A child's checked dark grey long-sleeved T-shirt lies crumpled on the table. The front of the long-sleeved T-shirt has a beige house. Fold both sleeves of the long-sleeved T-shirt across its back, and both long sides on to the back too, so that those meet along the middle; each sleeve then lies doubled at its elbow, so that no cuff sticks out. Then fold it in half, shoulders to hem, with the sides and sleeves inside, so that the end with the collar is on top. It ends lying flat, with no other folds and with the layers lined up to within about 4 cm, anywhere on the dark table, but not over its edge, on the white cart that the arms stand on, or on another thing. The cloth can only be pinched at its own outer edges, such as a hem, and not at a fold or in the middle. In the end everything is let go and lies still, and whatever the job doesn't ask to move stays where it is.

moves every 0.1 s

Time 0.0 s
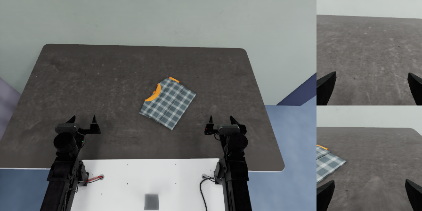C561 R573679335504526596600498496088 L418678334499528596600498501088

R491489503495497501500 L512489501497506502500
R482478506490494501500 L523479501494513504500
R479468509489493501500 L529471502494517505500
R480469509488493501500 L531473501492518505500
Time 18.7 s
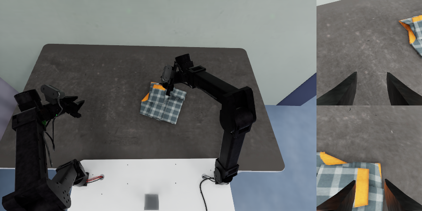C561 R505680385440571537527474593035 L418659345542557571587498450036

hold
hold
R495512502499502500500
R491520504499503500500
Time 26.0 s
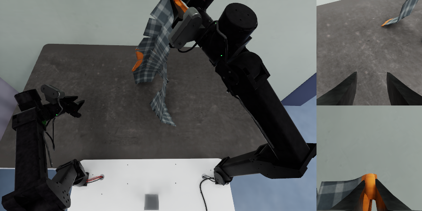C561 R508558360446481582557420518011 L418659345542557571587498450036

R507475493505503504490
R505478495504503504490
R505479494503502504490
R506482495503502503490
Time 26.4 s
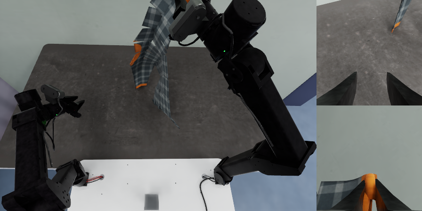C561 R509551358449475582560421513011 L418659345542557571587498450036

R506486495503502502490
R504488496502502502490
R504488496502501502490
R505489496502501502490
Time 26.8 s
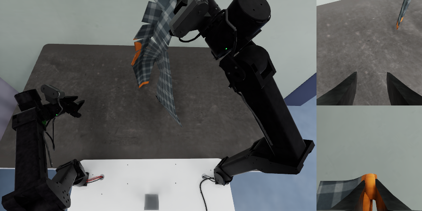C561 R509547357450472582561422511011 L418659345542557571587498450036

R505490496502501502490
R504489496502501503490
R504492497
R504494498
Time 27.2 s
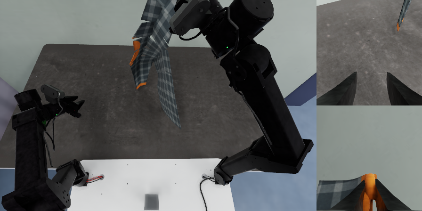C561 R509545357451471582562422510011 L418659345542557571587498450036

R504495498
R504496498
R504496498
R504496498
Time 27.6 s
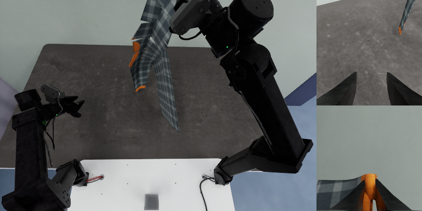C561 R510545357451470582562422509011 L418659345542557571587498450036

R504496498
R503497498
R502498499
hold
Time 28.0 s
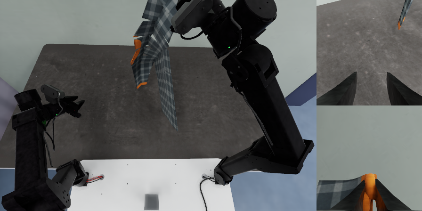C561 R510544356451469582563423509011 L418659345542557571587498450036

hold
hold
hold
hold
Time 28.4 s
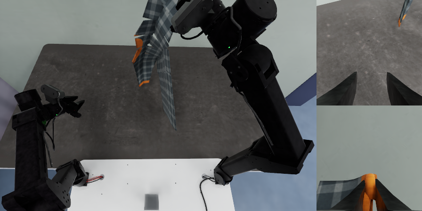C561 R510544356452469582563423509011 L418659345542557571587498450036

hold
hold
hold
hold
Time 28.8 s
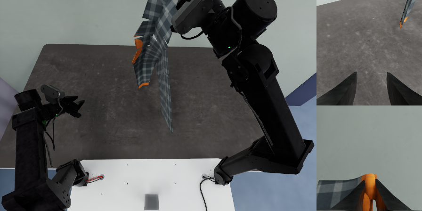C561 R511544356452469582564423509011 L418659345542557571587498450036

hold
hold
hold
hold
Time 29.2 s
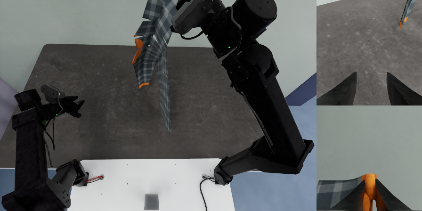C561 R510544356451469582563423509011 L418659345542557571587498450036

hold
hold
hold
hold
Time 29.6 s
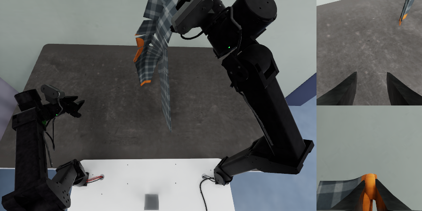C561 R510544356451469582563423509011 L418659345542557571587498450036

hold
hold
hold
hold
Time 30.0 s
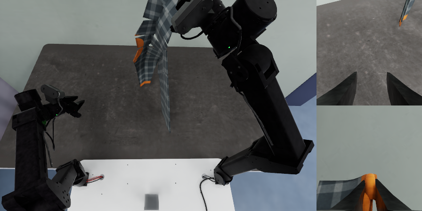C561 R510544356451469582563423509011 L418659345542557571587498450036

hold
hold
hold
hold
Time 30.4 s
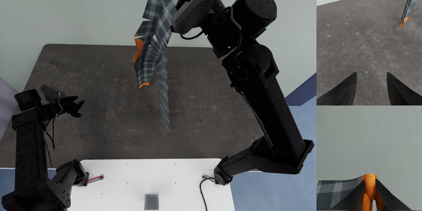C561 R510544356451469582563423509011 L418659345542557571587498450036

hold
hold
hold
hold
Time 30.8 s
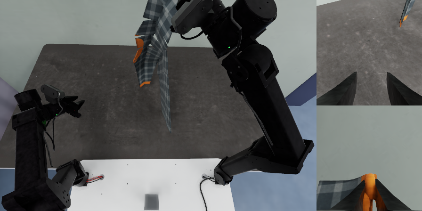C561 R510544356451469582563423509011 L418659345542557571587498450036

hold
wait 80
R488507506497505499490 L505504503495497496500
R476515512494509499490 L510507507490493493500
R479516513494509498490 L507506507491493493500
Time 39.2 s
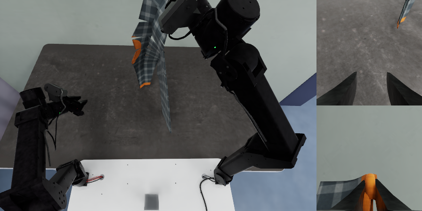C561 R504547359456473586563423509011 L421661346543560568588490453036

R482519512495509498490 L506505508490492493500
R482519510495510499490 L510507509489491492500
R483516509496508499490 L508506507491492494500
R482521511495508498490 L507506508490491494500
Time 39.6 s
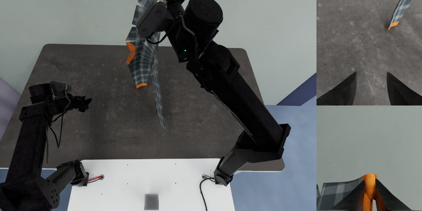C561 R497555362464480591562422508011 L424663349542564564590477464036

R482522510496509499490 L509507510489490493500
R485519508497507500490 L508507508491491494500
R484522509496507499490 L508506508490490494500
R482523509496508499490 L509507510489489493500
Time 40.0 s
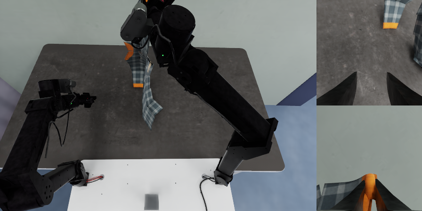C561 R490563366473486595562422506011 L428666352542569559591465477036

R484520508496507500490 L507506508491491495500
R484523508496507499490 L508507508491490495500
R484524508496507500490 L510507510489489495500
R486520507497506500490 L508507508491490495500
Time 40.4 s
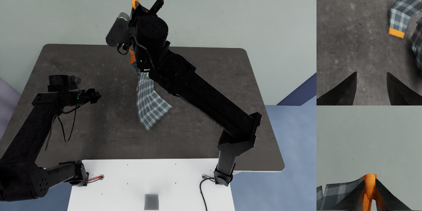C561 R483572369481492598560420505011 L432668355540573555590456492036

R492511504498503500490 L508508509490488495500
L512509511488486495500
R502497499 L514511513486484495500
L514511513486483495500
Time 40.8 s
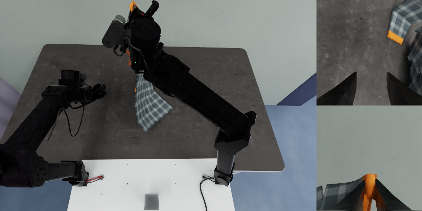C561 R482574369483493598561421504011 L437671358538578550587451510036

L513513513486482495500
L513513512486482496500
L514513512487481496500
L514513512487480497500
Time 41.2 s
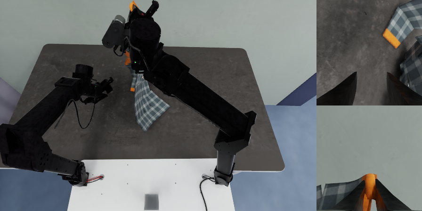C561 R482574369483493598561421505011 L444676364533584543577450539036

L514513513488480498500
L514514513488480499500
L514515513488479499500
L514515513489478499500
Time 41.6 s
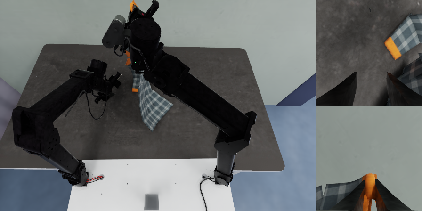C561 R482574369483492598561421504011 L451680370527589537563455563036

L514515513490478500500
L514515513491478501500
L512515512492479502500
L509514509494481502500
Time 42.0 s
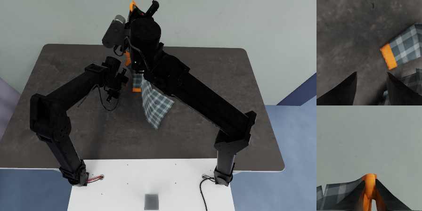C561 R482574369483492598561421504011 L458685375519592534545461581036

L506512507495484502500
L501508504497490502500
L500507503497492502500
L501507504498492503500
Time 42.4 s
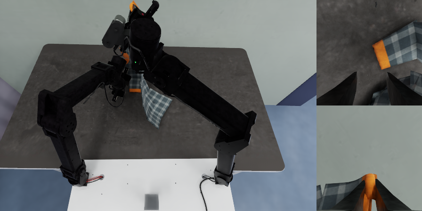C561 R482574369483492598561421504011 L460686378515593533534464587036

L502509503498492503500
L501508503498493503500
L500508503498493503500
L501508503498493502500
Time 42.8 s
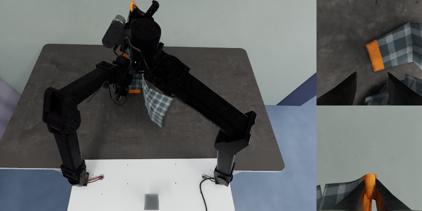C561 R482574369483492598561421504011 L463688379513594533528465590036

L500508502498493502500
L498506501498496503500
L496505499498498503500
L495505499499499503500
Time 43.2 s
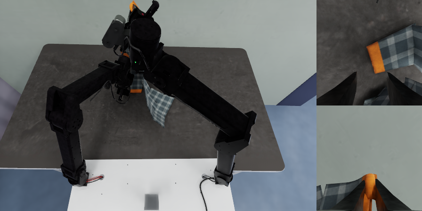C561 R482574369483492598561421504011 L464689380511594532524466591036

L495505499499499503500
L496505499499499503500
L497504498
L498502499
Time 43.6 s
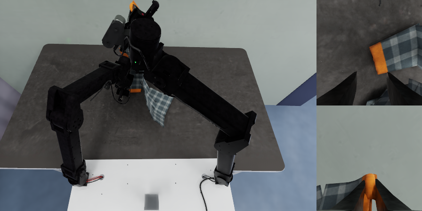C561 R482574369483492598561421504011 L463690380509594531524467591036

hold
hold
hold
hold
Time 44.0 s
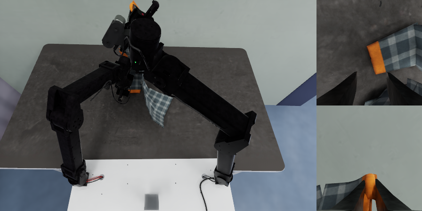C561 R482574369483492598561421504011 L462690380509595531524467591036

hold
hold
hold
hold
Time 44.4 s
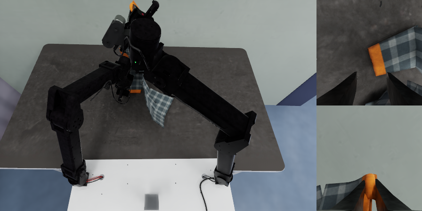C561 R482574369483492598561421504011 L462690380509595531524468591036

hold
hold
hold
hold
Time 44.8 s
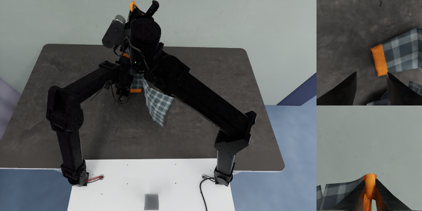C561 R482574369483492598561421504011 L462690380509595531524468591036

hold
hold
hold
hold
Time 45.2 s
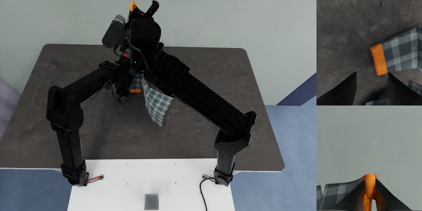C561 R482574369483492598561421504011 L462690380509595531524468591036

hold
hold
hold
hold
